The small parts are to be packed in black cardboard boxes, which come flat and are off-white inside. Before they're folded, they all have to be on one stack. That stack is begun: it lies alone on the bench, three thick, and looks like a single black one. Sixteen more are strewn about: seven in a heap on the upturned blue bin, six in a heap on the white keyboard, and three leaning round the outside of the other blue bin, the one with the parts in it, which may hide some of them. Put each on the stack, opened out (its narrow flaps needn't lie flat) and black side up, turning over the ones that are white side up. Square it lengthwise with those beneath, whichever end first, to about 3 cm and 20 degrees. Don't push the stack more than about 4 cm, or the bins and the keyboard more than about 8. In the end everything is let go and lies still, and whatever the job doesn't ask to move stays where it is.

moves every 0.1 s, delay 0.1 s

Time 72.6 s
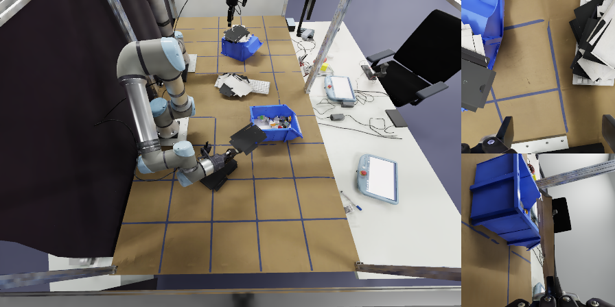C560 R506704365579521558527404499001 L496668596491600503484502401087

R420540445481494500499
R421538451483493500499
R427534459485494500499
R434530465487494500499
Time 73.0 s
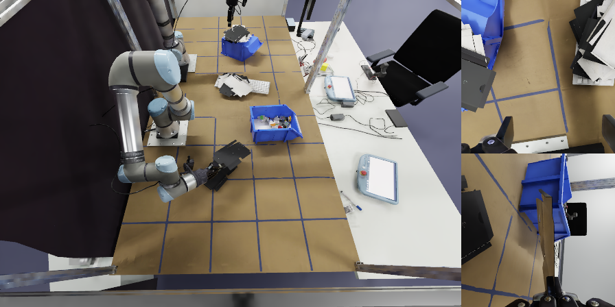C560 R486714350576531557525405518001 L496668596491600503484502401087

R447524473490496500499
R464517483494497500499
R479510490497498500499
R489506495
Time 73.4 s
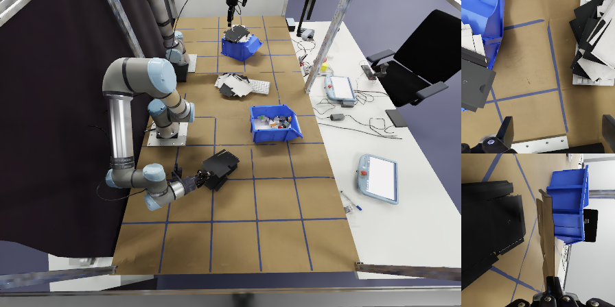C560 R472720343574536557524407527001 L496668596491600503484502401087

R495504498
R497502499
R499502500
hold
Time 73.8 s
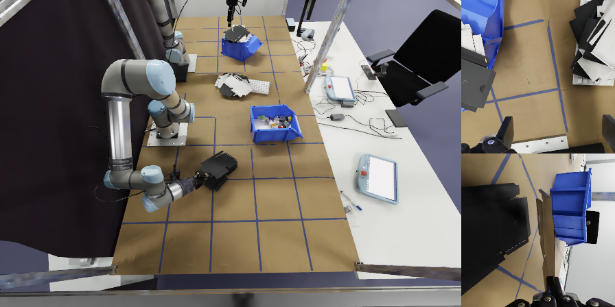C560 R470721342573537558524407528001 L496668596491600503484502401087

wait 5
R500506500
R500512500
R500517500500501501499
R500521500
R500523500
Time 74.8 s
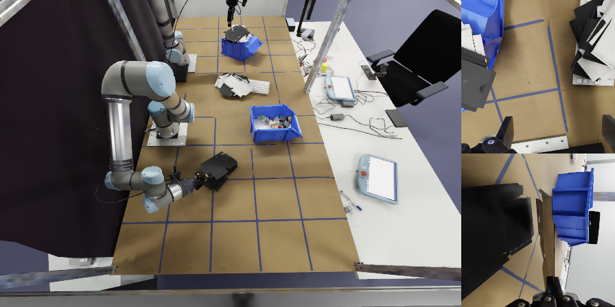C560 R470724342573537558524407528001 L496668596491600503484502401087

R500518500
R498518499
R497519497
R495520496
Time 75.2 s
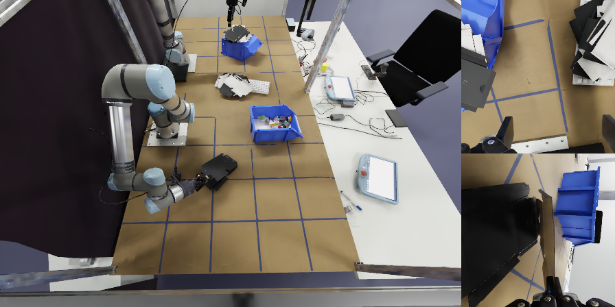C560 R470728342573537557525407528001 L496668596491600503484502401087

R494522495
R494520495
R494520495
R495521495
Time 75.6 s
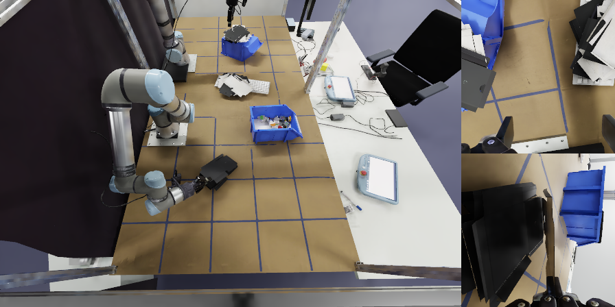C560 R469733341573537557525407528001 L496668596491600503484502401087

R495522494
R495521494
R496517496
R497513497
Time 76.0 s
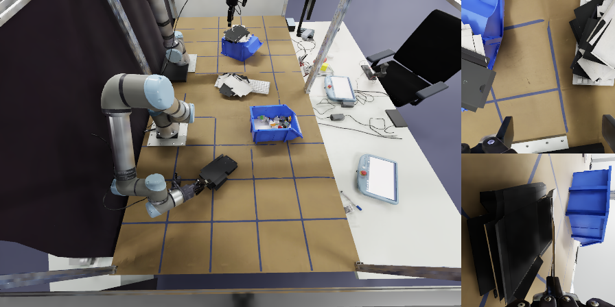C560 R468738339573537557525407528001 L496668596491600503484502401087

R498509498499500500527
R499507499499500500527
R498504498500500500527
R498503498500500500527
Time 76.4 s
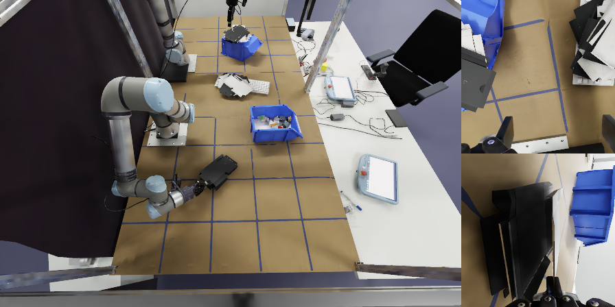C560 R467741339573537557525407528005 L496668596491600503484502401087

R494501495500500500520
R490501490500500500505
R487500486
R488500487
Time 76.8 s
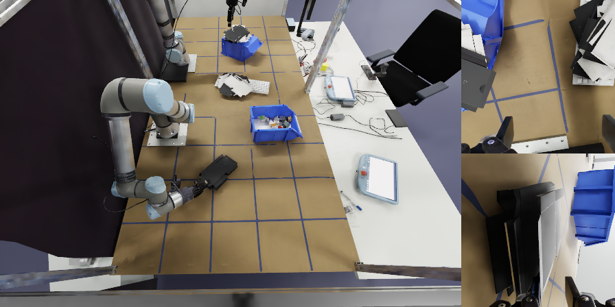C560 R466741338573537557525407528028 L496668596491600503484502401087

R488500486
R487500486
R487500486
R487500486
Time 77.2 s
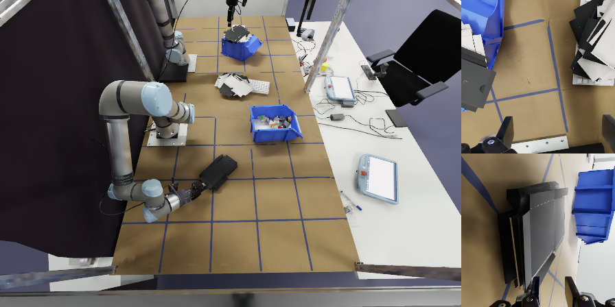C560 R464742334573537557525407528028 L496668596491600503484502401087

R489494488
R491488490
R492483492
R493479493
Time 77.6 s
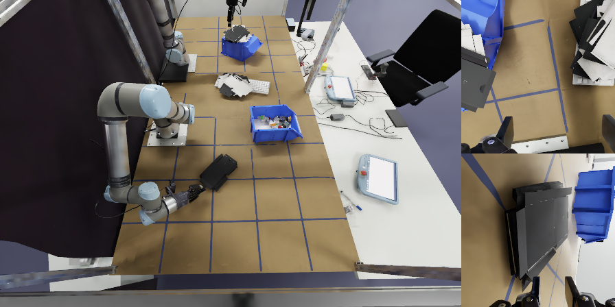C560 R461741331573537557525407528028 L496668596491600503484502401087

R494476493
R494475493
R495480495
R496485496
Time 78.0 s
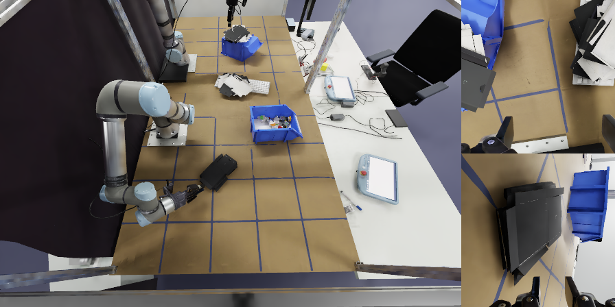C560 R460736330573537557525407528028 L496668596491600503484502401087

R498491498
R499495499
R499497499
R499498499
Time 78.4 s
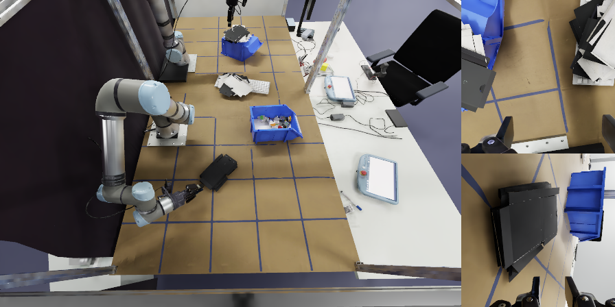C560 R459733329573537557525407528028 L496668596491600503484502401087

R499498499
hold
hold
hold
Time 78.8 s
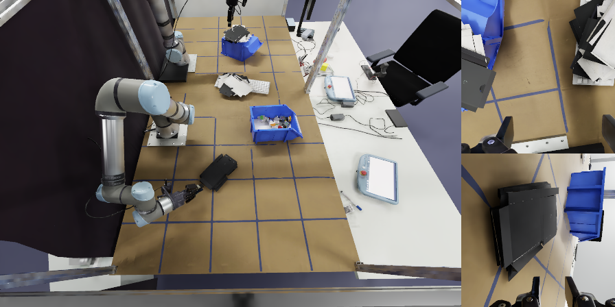C560 R459733329573537557525407528028 L496668596491600503484502401087

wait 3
R507499508502500498500
R525495531508498495500
R550489565516497489500
R575480603527497485500
R565482591524498487500
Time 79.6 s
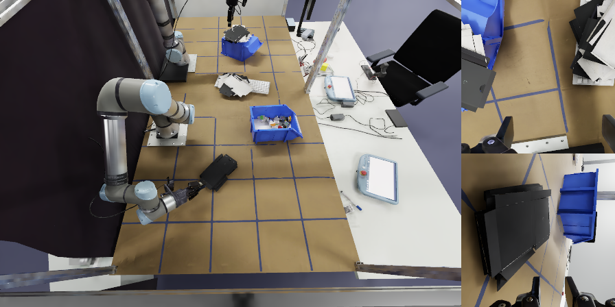C560 R464731336574531560521405523028 L496668596491600503484502401087

R576474616531499487500
R556479588524499491500
R564473614531500492500
R547479588524500494500
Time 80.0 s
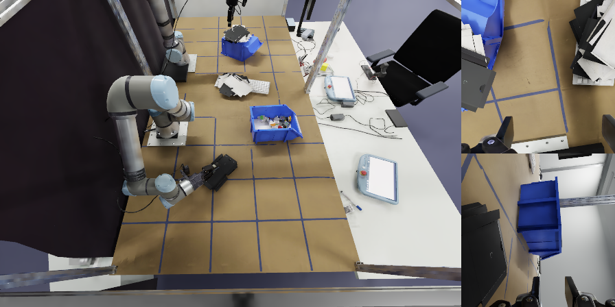C560 R481726361575508566510401501028 L496668596491600503484502401087

R554473614531502497500
R554471633537503501500
R543477611531503503500
R538478623534503508500
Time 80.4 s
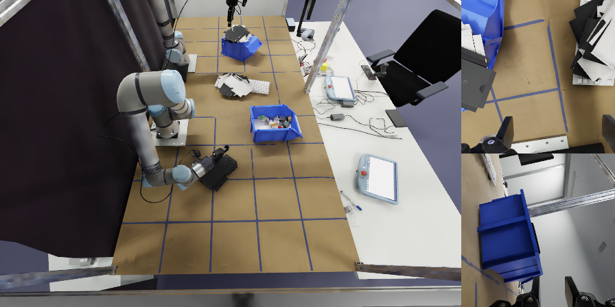C560 R494720387576489565506403476028 L496668596491600503484502401087

R530483626533502513500
R520488600526501512500
R514491600524500515500
R507494589520499515500
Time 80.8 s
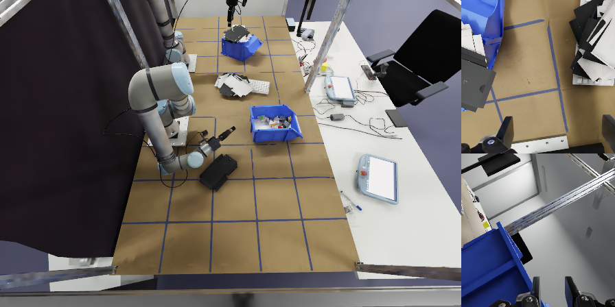C560 R502715415578478558513414451028 L496668596491600503484502401087

R503496574516499514500
R501498552511499510500
R499499532507499507500
R499500518504499504500
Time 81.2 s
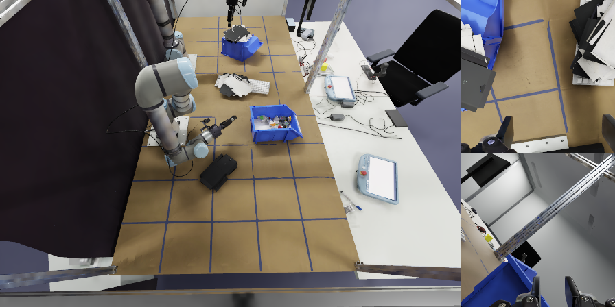C560 R503714433580479556522423440028 L496668596491600503484502401087

R499500509
R500501505
R500501503
hold
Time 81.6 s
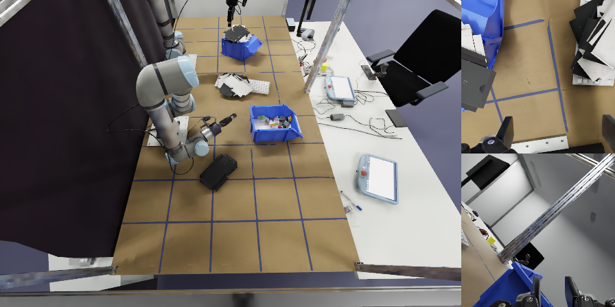C560 R503714436580480556524425438028 L496668596491600503484502401087

hold
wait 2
R502502503498500500500
R509508514494498502500
R518517532488495504500
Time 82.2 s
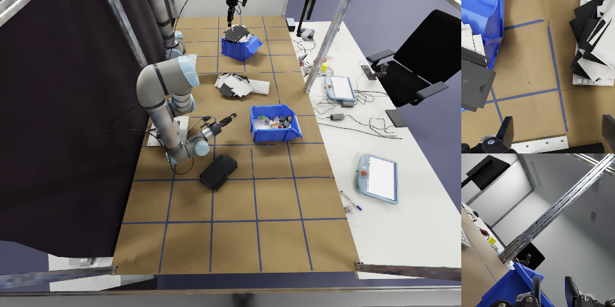C560 R503714437580480556525425438028 L496668596491600503484502401087

R527527553480492506500
R532537575472487507500
R532545595464483507500
R527550612458479505500
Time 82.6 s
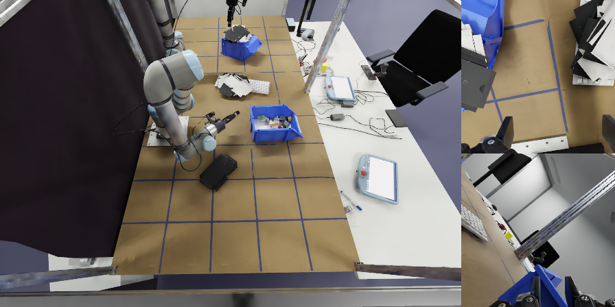C560 R508720448577492563532419451028 L496668596491600503484502401087

R517551622454475503500
R509539596463480501500
R500536596463478498500
R492533592464477496500
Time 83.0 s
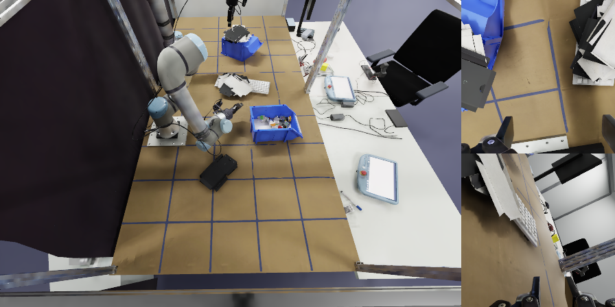C560 R513732475565519574541410487028 L496668596491600503484502401087

R486530590464476495500
R483526581467478494500
R485518563474482495500
R489511541483488496500
